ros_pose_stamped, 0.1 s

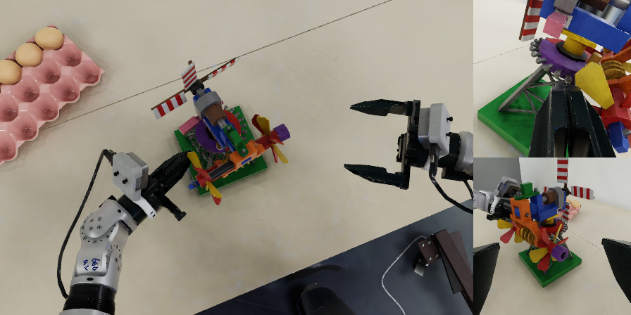R 288 -171 195, 49 87 -5, 87 -49 -1, 81. L 364 55 110, 46 -89 -9, -82 -46 35, 0. Camera 141 53 829, 26 -9 -96, -33 -94 0
right_pose: {position: {x: 0.2880, y: -0.1707, z: 0.1948}, orientation: {x: -0.626, y: -0.364, z: -0.594, w: 0.350}}
right_gripper: {position: 0.0813}
left_pose: {position: {x: 0.3644, y: 0.0547, z: 0.1097}, orientation: {x: 0.688, y: -0.267, z: 0.505, w: 0.448}}
left_gripper: {position: 0.0000}

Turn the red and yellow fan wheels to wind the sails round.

right_pose: {position: {x: 0.2881, y: -0.1708, z: 0.1948}, orientation: {x: -0.626, y: -0.365, z: -0.594, w: 0.350}}
right_gripper: {position: 0.0818}
left_pose: {position: {x: 0.3515, y: 0.0468, z: 0.1285}, orientation: {x: 0.688, y: -0.267, z: 0.496, w: 0.458}}
